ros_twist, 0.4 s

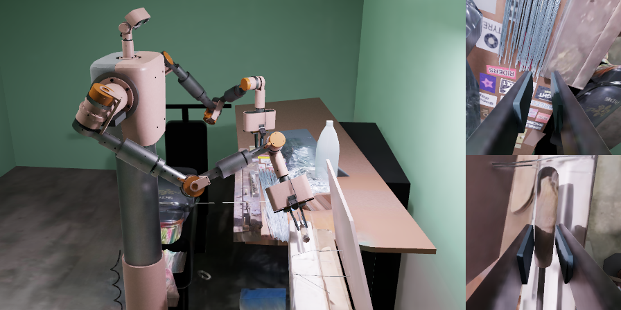R 636 -263 84, 38 -46 -80, -93 -19 -33, 21. L 459 385 144, 0 -1 -100, -91 -42 0, 17. Camera 556 -1779 884, -9 93 -34, 99 10 0

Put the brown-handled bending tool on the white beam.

right_twist: {linear: {x: -0.001, y: -0.017, z: -0.051}, angular: {x: 0.00, y: 0.00, z: -0.01}}
right_gripper: {position: 0.000}
left_twist: {linear: {x: 0.000, y: 0.000, z: 0.000}, angular: {x: 0.00, y: 0.00, z: 0.00}}
left_gripper: {position: 0.016}
